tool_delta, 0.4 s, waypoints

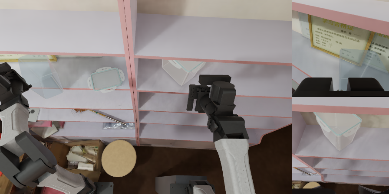R 223 628 282, 0 64 77, 100 0 1, 74. L -547 686 405, -41 34 84, 89 -7 46, 2. Camera 1465, 2 90 43, 100 -2 0

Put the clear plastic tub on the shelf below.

R500500500500500500500 L531500489501510499498
